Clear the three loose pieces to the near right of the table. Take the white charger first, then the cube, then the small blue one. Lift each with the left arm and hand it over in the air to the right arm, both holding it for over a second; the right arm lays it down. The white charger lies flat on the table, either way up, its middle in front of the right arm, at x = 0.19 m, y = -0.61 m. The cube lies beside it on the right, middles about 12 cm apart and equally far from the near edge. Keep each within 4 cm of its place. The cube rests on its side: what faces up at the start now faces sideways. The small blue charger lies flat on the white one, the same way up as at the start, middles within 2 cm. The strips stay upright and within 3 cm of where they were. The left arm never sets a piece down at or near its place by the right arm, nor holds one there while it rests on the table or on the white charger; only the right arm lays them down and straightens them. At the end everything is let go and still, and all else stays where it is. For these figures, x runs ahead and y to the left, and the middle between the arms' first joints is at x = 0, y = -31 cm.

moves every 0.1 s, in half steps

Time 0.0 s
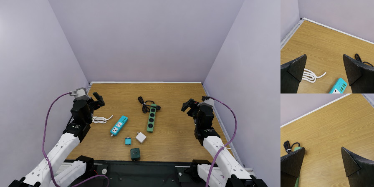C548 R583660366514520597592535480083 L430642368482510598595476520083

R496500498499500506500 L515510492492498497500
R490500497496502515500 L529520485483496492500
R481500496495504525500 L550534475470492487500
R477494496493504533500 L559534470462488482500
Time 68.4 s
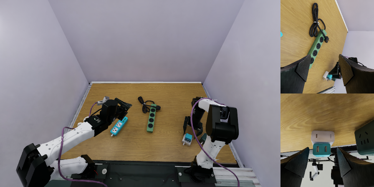C548 R583700330486595471590500456063 L482660361528546584550418529064

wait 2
R498480502
R500460502
R500430500
R500404502
R500396502
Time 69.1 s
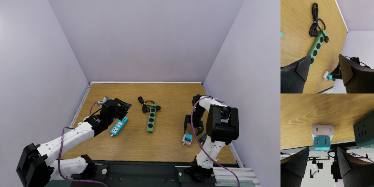C548 R583694331486594470590500457063 L482660361528546584550418529064

R500394498
R499420492
R499446488
R499466488
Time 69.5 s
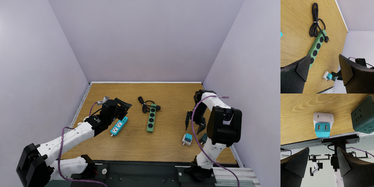C548 R583686331486594470590500457063 L482660361528546584550418529064

R499472492
R500474498
R500476500
R500478502
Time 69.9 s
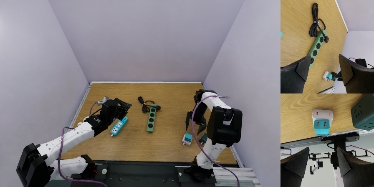C548 R583684330485594469590500457063 L482660361528546584549418529064

R500484502
R500492500
hold
hold
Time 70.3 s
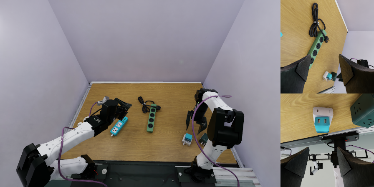C548 R583682330486595471590500457063 L482660361528546584549418529064

hold
hold
hold
hold
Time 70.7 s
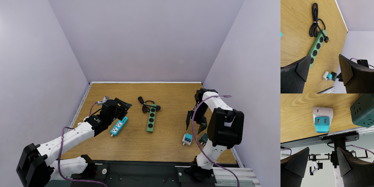C548 R583682330486595471590500457063 L482660361528546584549418529064

hold
hold
hold
hold
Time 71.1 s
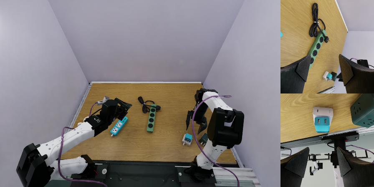C548 R583682330486595471590500457063 L482660361528546584549418529064

hold
hold
hold
hold
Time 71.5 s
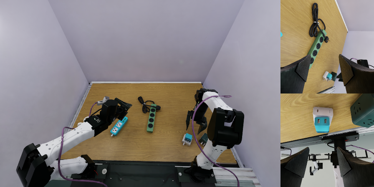C548 R583682330486595471590500457063 L482660361528546584549418529064

done
